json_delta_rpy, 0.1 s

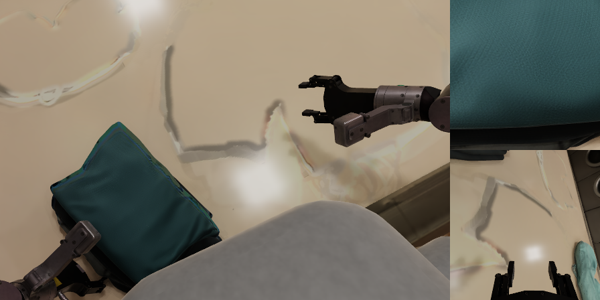R 335 -290 178, 63 54 -56, 74 -17 66, 50. L 268 248 20, 13 -39 -91, -95 -31 -1, 71. Camera 107 14 908, 28 -14 -95, -46 -89 0

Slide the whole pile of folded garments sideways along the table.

{"right": {"position": {"x": -4.7, "y": 5.1, "z": -1.2}, "rotation": {"roll": -1.1, "pitch": -1.0, "yaw": 1.5}, "grip": 0.71}, "left": {"position": {"x": -2.4, "y": -11.2, "z": 0.8}, "rotation": {"roll": -0.3, "pitch": 0.2, "yaw": 1.2}}}
